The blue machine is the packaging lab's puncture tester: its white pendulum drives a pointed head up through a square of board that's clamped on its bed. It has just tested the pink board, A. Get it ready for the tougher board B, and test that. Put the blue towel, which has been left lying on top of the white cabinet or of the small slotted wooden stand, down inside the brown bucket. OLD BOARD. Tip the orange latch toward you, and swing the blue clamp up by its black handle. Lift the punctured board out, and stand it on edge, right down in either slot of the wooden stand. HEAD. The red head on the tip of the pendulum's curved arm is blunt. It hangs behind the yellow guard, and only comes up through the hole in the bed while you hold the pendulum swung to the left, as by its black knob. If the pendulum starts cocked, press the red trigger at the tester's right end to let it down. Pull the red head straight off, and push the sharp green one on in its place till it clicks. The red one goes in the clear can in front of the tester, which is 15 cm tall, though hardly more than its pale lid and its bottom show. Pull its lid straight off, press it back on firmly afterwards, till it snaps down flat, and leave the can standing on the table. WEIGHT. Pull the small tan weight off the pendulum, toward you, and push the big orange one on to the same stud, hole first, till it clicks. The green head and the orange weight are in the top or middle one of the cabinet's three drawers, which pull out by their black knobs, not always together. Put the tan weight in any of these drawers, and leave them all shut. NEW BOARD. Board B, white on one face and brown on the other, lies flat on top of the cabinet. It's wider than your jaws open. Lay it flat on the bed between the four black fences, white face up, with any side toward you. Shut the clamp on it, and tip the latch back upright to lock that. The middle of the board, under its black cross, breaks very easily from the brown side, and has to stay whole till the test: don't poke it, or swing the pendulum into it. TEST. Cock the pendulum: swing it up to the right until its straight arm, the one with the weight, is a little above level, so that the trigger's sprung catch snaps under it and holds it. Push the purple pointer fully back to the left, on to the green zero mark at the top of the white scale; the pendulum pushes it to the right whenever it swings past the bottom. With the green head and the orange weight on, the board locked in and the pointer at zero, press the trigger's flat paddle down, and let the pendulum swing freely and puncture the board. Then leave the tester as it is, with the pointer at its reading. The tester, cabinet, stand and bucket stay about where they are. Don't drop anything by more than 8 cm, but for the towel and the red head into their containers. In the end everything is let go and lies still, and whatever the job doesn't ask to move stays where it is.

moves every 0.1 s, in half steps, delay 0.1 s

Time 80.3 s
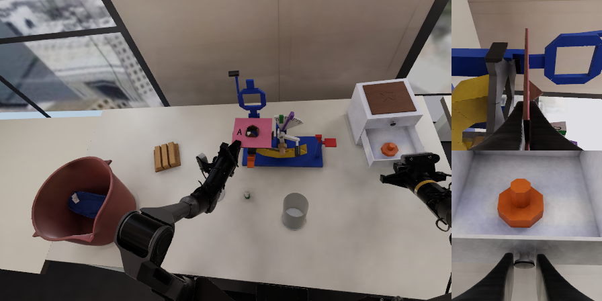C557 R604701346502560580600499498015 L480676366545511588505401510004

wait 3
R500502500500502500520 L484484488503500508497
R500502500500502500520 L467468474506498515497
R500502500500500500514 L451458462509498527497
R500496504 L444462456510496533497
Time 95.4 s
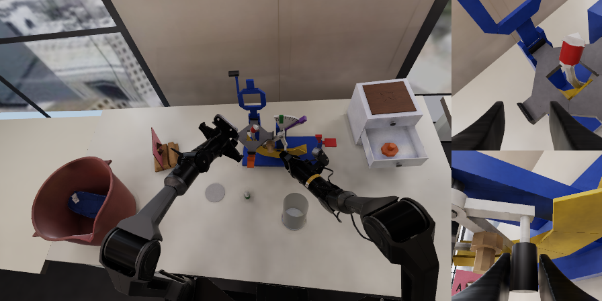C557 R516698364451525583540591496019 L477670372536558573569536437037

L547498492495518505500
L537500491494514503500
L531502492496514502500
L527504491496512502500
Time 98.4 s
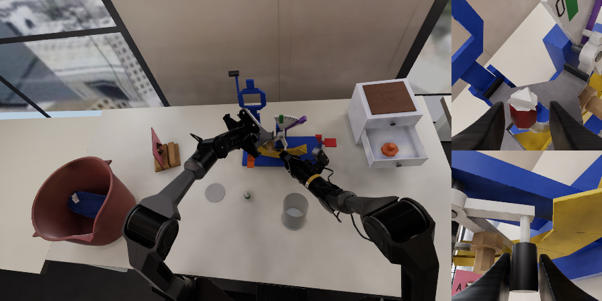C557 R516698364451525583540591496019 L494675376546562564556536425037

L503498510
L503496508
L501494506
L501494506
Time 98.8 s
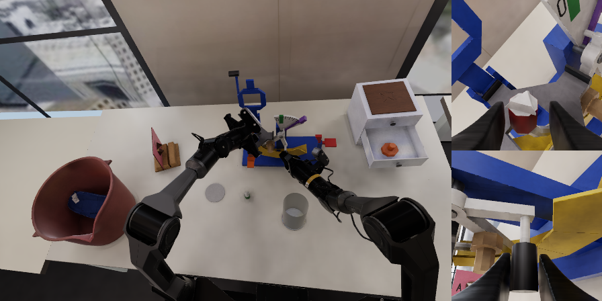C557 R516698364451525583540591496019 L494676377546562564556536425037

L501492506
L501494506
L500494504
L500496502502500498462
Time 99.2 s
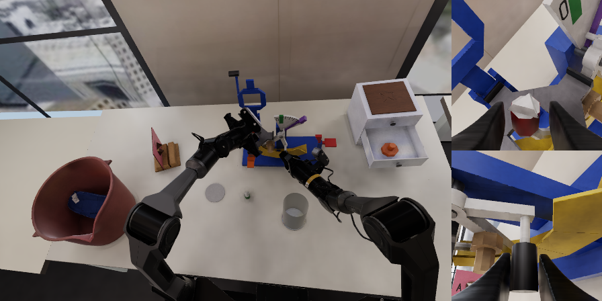C557 R516698364451525583540591496019 L494675378546561565556537426037

L500498500502500498462
L498500500502500500478
L498502500500500500480
L498502500500500500480
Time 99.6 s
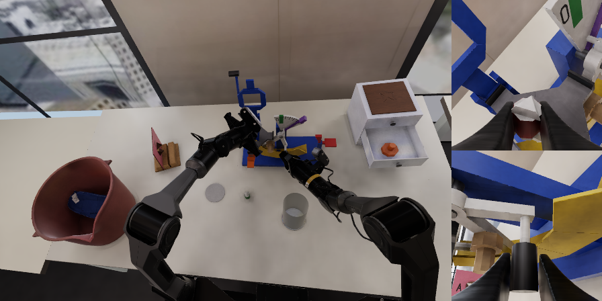C557 R516698364451525583540591496019 L495675378547560565556537426021

L498502500500500500480
L500494500
L502488502504500498490
L502482502
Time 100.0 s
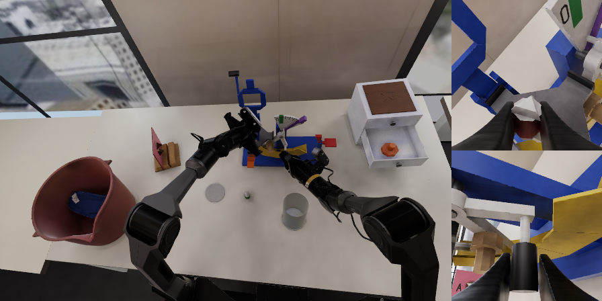C557 R516698364451525583540591496019 L495675378547560565556537426021

L504478503506500497490
L504474503506500497490
L506470503507500495490
L506470503507500495490
L506470503508500497490
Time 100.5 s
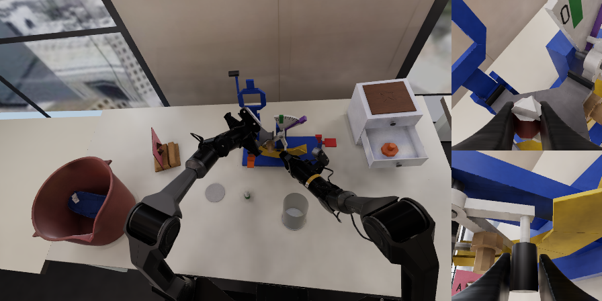C557 R516698364451525583540591496019 L495675378547560565556537426021

L510466501506500497490
L516460500504500500490
L524452497502500500490
L528448495500502500490
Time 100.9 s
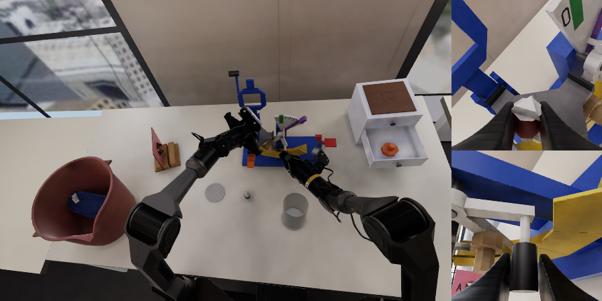C557 R516698364451525583540591496019 L495674378547560565556536426021

L522456495
L516468496
L505484495
L502490496
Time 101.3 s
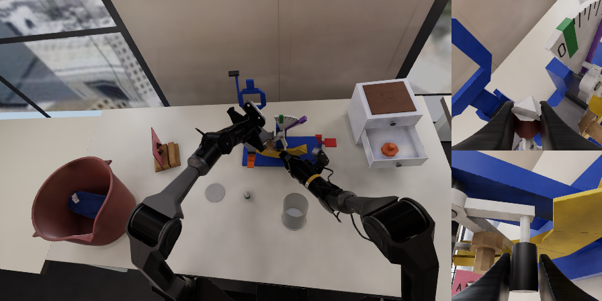C557 R515698364451525583540591496019 L498669378547559565556536426021

L502490496
L502490496
L500492496
L500494498
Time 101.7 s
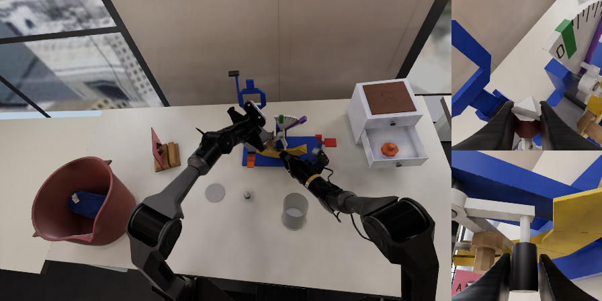C557 R515698364451525583540591496019 L498668378547560565556536426021

L500494498
L500494500
L500496500
hold
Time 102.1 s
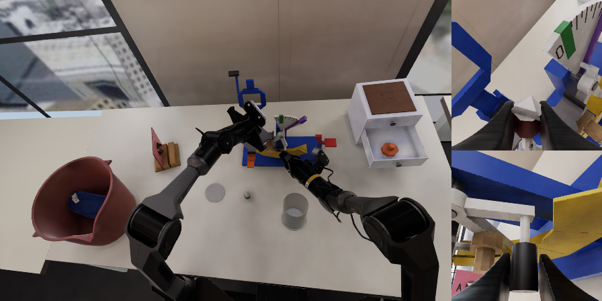C557 R515698364451525583540591496019 L498668378547560565556536425021

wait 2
L509500477496502498490
L517500454492502499490
L522504429486504498490
L520512417482504500490
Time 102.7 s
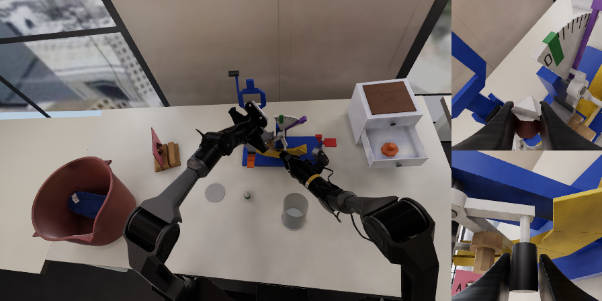C557 R515698364451525583540591496019 L501665373549560563556535425021

L520518411480504500490
L511518440486502500490
L511522440486502500490
L512524432484500500490
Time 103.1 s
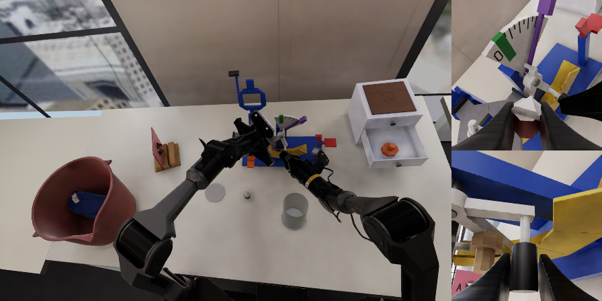C557 R515698364451525583540591496019 L504665361551564558554528421021

L516524415482500502490
L509522439486500504490
L513524442486500502490
L521528437484500500490
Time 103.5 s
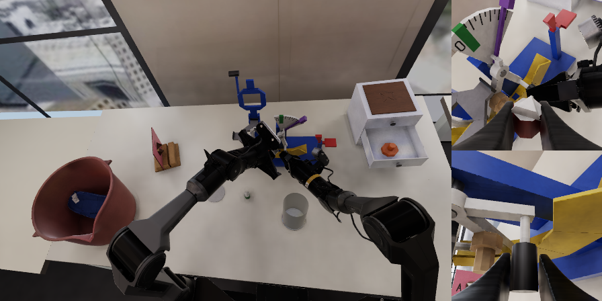C557 R515698364451525583540591496019 L507666350551568553554522419021

L531532422482502500490
L519526443486500502490
L517528444486500502490
L520528435484502502490
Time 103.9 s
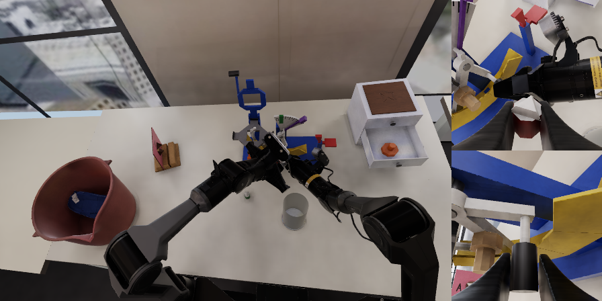C557 R515698364451525583540591496019 L512669340553571547554515417021

L525532422482504502490
L515528444486502502490
L511532444486502502490
L512536436484502504490
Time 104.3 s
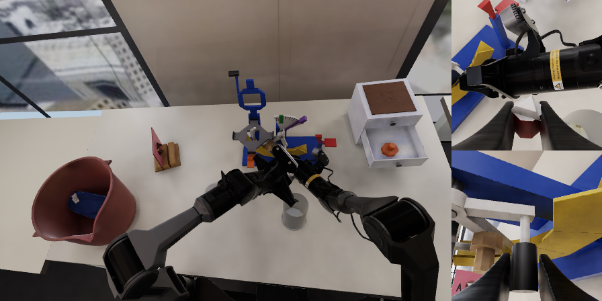C557 R515698364451525583540591496019 L516671329554574541552509415021

L517538425482504504490
L509532444486504504490
L503536459490502503490
L500542468490502503490
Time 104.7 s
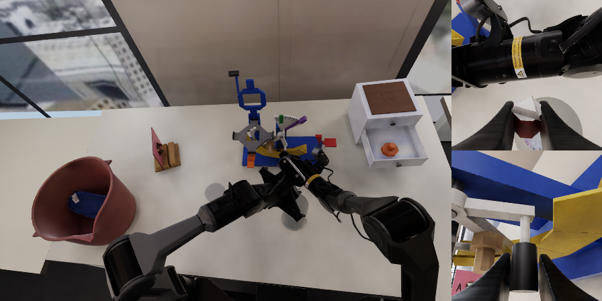C557 R515698364451525583540591496019 L519674319554577534550503414021

L502544469492502503490
L503538475494500503490
L502536486
L501536494
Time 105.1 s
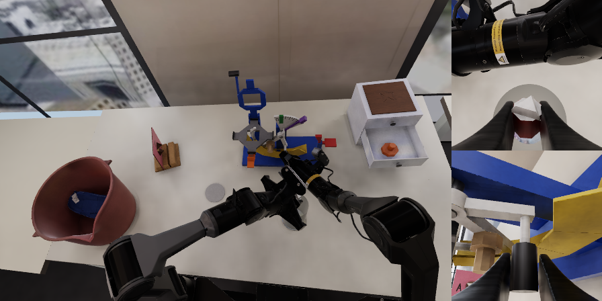C557 R515698364451525583540591496019 L519679314554578531550500413021

L500538500
L500538500
L498542500
L498542500
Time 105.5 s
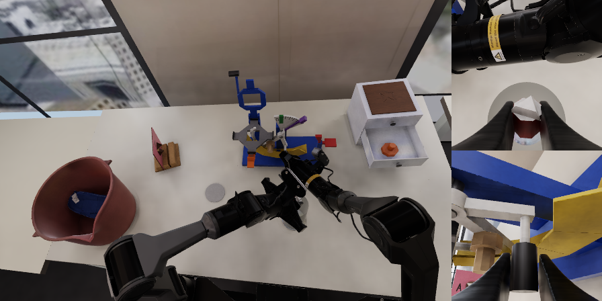C557 R515698364451525583540591496019 L520681314554578531551499414021

L498538500
L498530500
L498526498
L498524498
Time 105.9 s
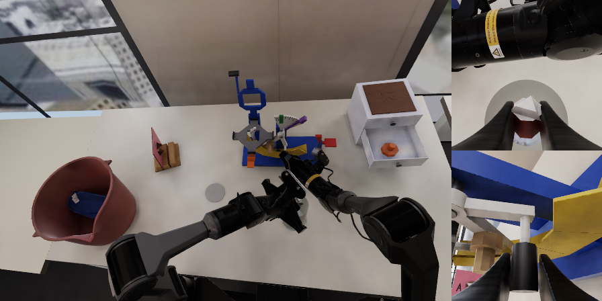C557 R515698364451525583540591496019 L520683314555578531551499414021

L498524498
L496524498
L498520500
L498512500
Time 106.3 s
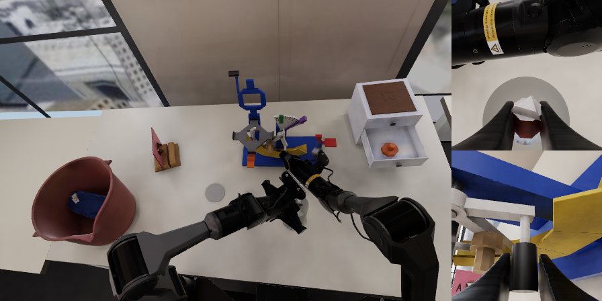C557 R515698364451525583540591496019 L519685314554579531551500414021

L500506500
hold
hold
hold
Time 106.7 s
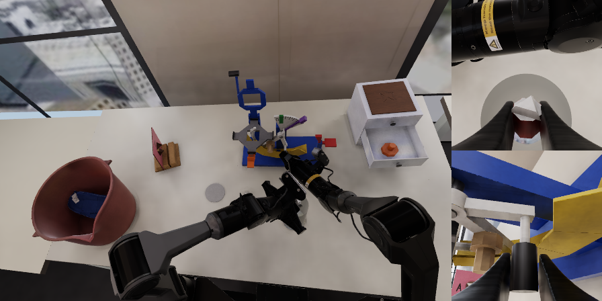C557 R515698364451525583540591496019 L519686314553579531550500414021

hold
L500500500500502500514
L500500500500502500512
L500500500500500500508
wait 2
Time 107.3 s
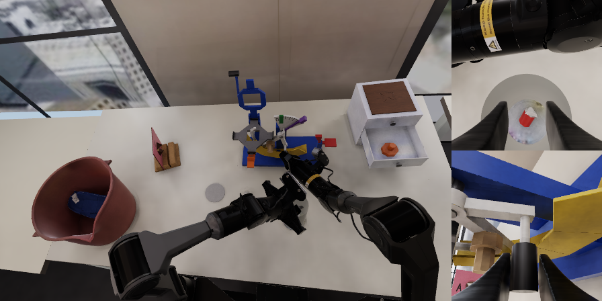C557 R515698364451525583540591496019 L519686314553579531549501413032

hold
L496476502
L495452505
L469444514499490490500
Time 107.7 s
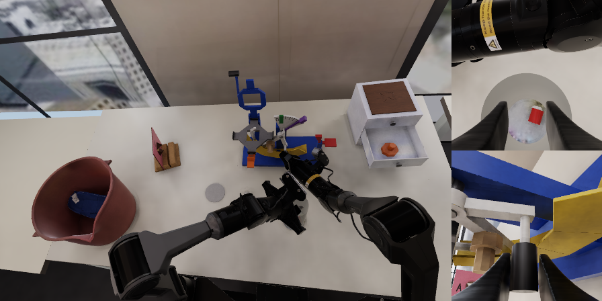C557 R515698364451525583540591496019 L519685314553579530550500413032

L444442521502484480500
L444456521504484479500
L440486521506482479500
L435504526510480479500
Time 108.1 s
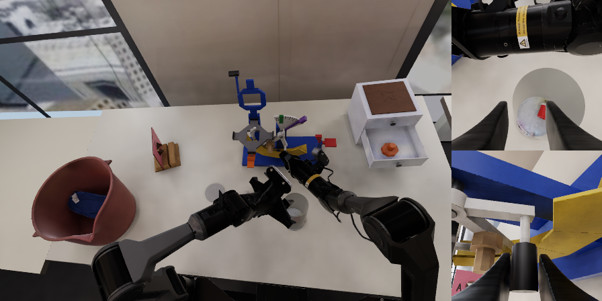C557 R515698364451525583540591496019 L512679317556575535557496418032

L433512526512478478500
L437522528514478482500
L441530527518478484500
L441538527518476486500
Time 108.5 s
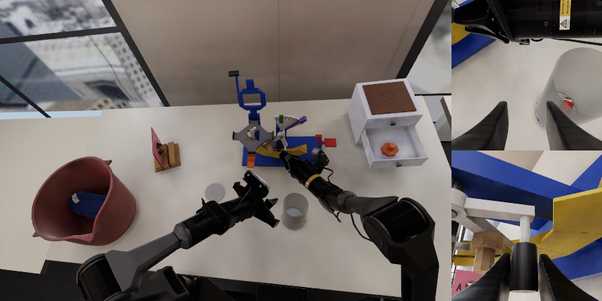C557 R515698364451525583540591496019 L501685320558568545566494425032

L460520521515482488500
L464524520517480490500
L462536523517476494500
L456550523518472496500
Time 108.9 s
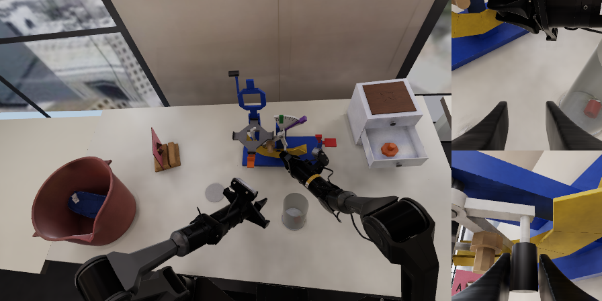C557 R515698364451525583540591496019 L493691323556561556574495433032

L461556525514466498500
L467556528512460499500
L479536523508470499500
L480530520506468499500
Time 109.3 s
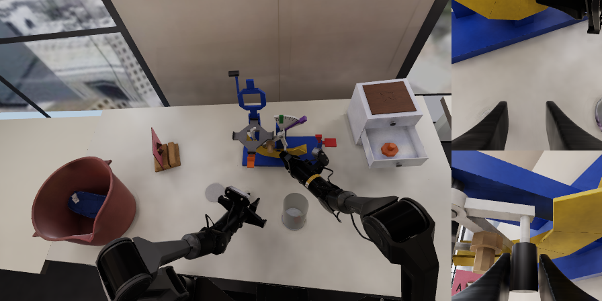C557 R515698364451525583540591496019 L487701327544556570586498448032

L484532518504464500500
L488524514504472500500
L490520515504468500500
L495518513504468498500
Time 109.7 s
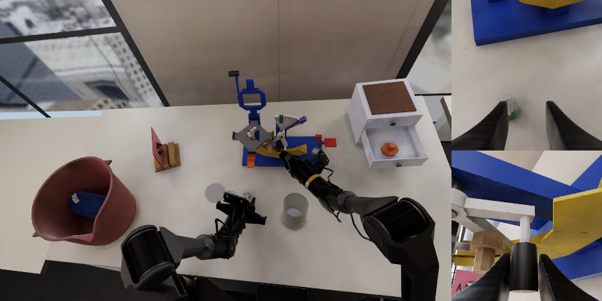C557 R515698364451525583540591496019 L483707329530556577593500464032

L497516510502470498500
L495514507502474498500
L497512504502476498500
L496510502502478498500
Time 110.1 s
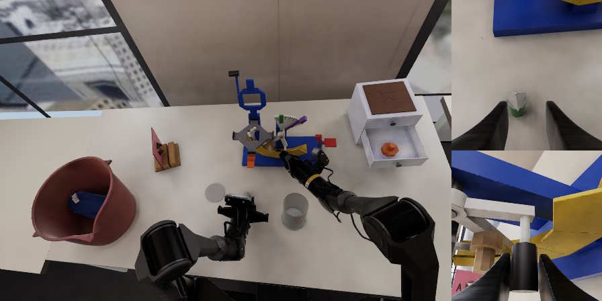C557 R515698364451525583540591496019 L481711330518555581598500478032

L498508500502480496500
L498508498502482498500
L500510498502482498500
L502508498500484498500
